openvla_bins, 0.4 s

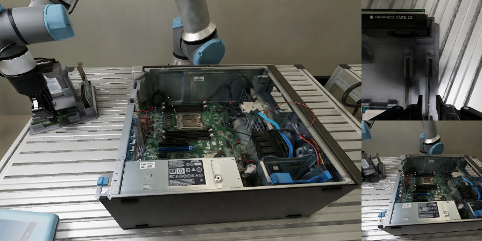R -419 -14 601, -1 70 72, 39 67 -64, 24. Camera 469, 1 -69 -72

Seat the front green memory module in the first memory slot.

128 130 130 128 128 128 72
